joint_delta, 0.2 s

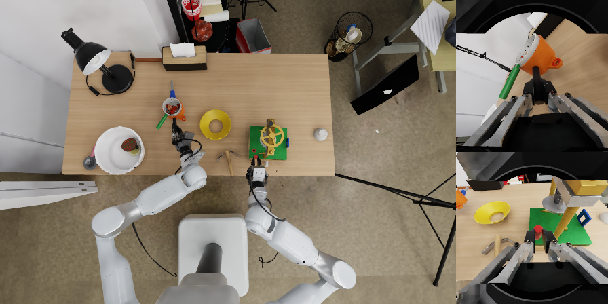R joints -17 32 -23 122 97 -22 65, 575 -238 132, 84 -5 -54, -6 -100 0, 16. L joints -17 -71 75 -76 -93 29 -78, 740 141 82, 85 40 -33, 6 -71 -70, 16. Camera 474 -110 1127, 13 0 -99, -2 -100 0

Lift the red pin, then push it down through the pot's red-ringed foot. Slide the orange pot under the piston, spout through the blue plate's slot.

R495492502514505505506484 L485513507481504500511484
